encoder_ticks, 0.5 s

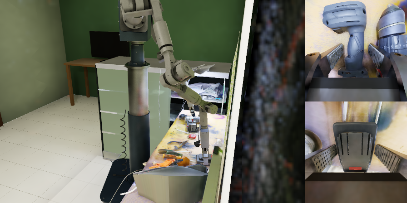R joints -77 74 53 -63 37 49 -145, 415 -386 16, 11 1 -99, 6 100 1, 81. L joints 59 98 -15 -53 -13 51 -86, 409 196 19, 30 -1 -95, -3 -100 0, 59. Torso joints 309. Base. Camera 203 -1498 757, -7 94 -34, 100 7 0
1171,2885,2654,1331,2473,2608,399,81,2714,3166,1872,1444,1895,2625,1073,59,309,0,0,2048

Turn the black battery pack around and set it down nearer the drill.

1171,2885,2654,1331,2472,2609,400,42,2714,3168,1873,1450,1895,2620,1073,19,309,0,0,2048
